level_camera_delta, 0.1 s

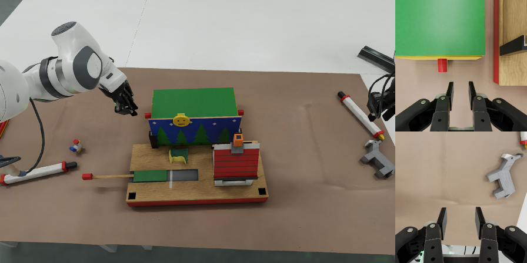R 516 562 445, 0 100 0, 100 0 4, 40. L -226 693 578, 31 95 2, 4 1 -100, 26. Camera 827, 0 82 57, 100 0 0

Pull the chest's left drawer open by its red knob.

R500500500500500500501 L507524533498500497499
